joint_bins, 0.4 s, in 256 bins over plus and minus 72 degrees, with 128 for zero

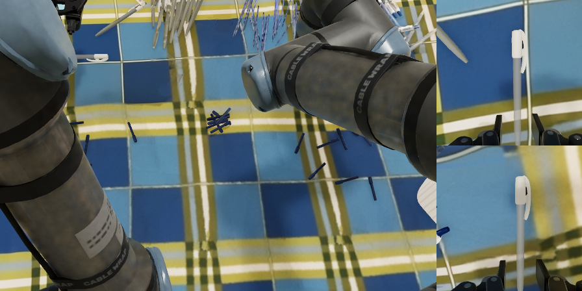R joints -64 -105 -123 -42 90 125, 484 -166 16, 0 0 -100, -99 17 0, 35. L joints -68 -113 -112 -45 90 111, 551 328 15, 0 0 -100, -100 0 0, 35. Camera -16 -14 844, 40 2 -91, 1 -100 -1

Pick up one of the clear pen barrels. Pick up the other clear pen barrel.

128 128 128 128 128 128 1 128 128 128 128 128 128 0
